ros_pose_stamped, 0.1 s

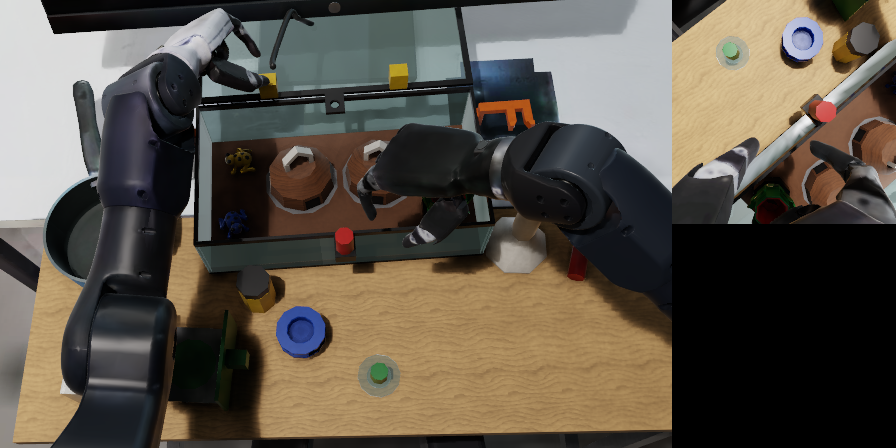R 453 -43 173, -16 24 -96, 62 78 9, 38, tips 16 90 172, 17 143 187, 0 93 117, -19 97 120, -36 103 117. L 679 104 152, 15 -61 -78, 97 23 1, 33, tips -3 92 164, -3 144 176, 10 97 112, 24 100 112, 41 104 109. Camera 148 -4 874, 40 2 -91, -2 -100 -4
right_pose: {position: {x: 0.4531, y: -0.0427, z: 0.1727}, orientation: {x: -0.319, y: -0.937, z: -0.087, w: 0.113}}
right_gripper: {position: 0.0379}
right_thumb: {thumb_x: 0.0163, thumb_y: 0.0897, thumb_z: 0.1721}
right_index: {index_x: 0.0168, index_y: 0.1432, index_z: 0.1868}
right_middle: {middle_x: 0.0000, middle_y: 0.0926, middle_z: 0.1170}
right_ring: {ring_x: -0.0186, ring_y: 0.0971, ring_z: 0.1196}
right_little: {little_x: -0.0359, little_y: 0.1032, little_z: 0.1166}
left_pose: {position: {x: 0.6795, y: 0.1040, z: 0.1519}, orientation: {x: 0.588, y: 0.738, z: -0.202, w: 0.261}}
left_gripper: {position: 0.0333}
left_thumb: {thumb_x: -0.0035, thumb_y: 0.0920, thumb_z: 0.1641}
left_index: {index_x: -0.0026, index_y: 0.1442, index_z: 0.1757}
left_middle: {middle_x: 0.0097, middle_y: 0.0966, middle_z: 0.1125}
left_ring: {ring_x: 0.0244, ring_y: 0.1002, ring_z: 0.1121}
left_little: {little_x: 0.0412, little_y: 0.1039, little_z: 0.1086}

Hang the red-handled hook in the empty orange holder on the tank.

right_pose: {position: {x: 0.4416, y: -0.0719, z: 0.1707}, orientation: {x: -0.305, y: -0.948, z: -0.071, w: 0.053}}
right_gripper: {position: 0.0444}
right_index: {index_x: 0.0168, index_y: 0.1430, index_z: 0.1868}
left_pose: {position: {x: 0.6793, y: 0.0996, z: 0.1530}, orientation: {x: 0.586, y: 0.737, z: -0.211, w: 0.262}}
left_gripper: {position: 0.0398}
left_thumb: {thumb_x: -0.0034, thumb_y: 0.0924, thumb_z: 0.1640}
left_index: {index_x: -0.0026, index_y: 0.1437, index_z: 0.1756}
